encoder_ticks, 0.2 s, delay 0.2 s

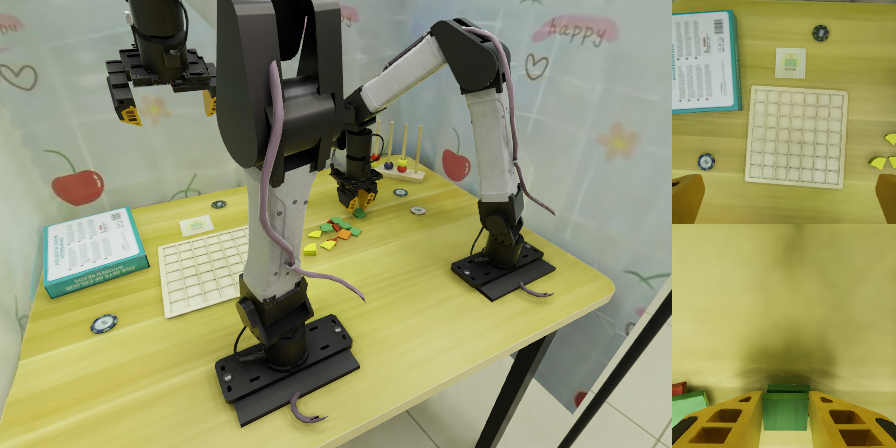R joints 26 110 72 -52 0 26, 306 -80 22, 0 1 -100, 0 -100 -1, 24. L joints 14 77 99 -84 5 12, 274 281 312, 47 2 -88, 2 -100 -2, 94. Camera -331 327 474, 73 -40 -56, -48 -88 0
2343,3305,2864,1461,2051,2344,24,2206,2927,3170,1091,2110,2182,94

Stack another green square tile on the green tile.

2342,3297,2861,1463,2051,2343,40,2206,2927,3170,1091,2110,2182,94
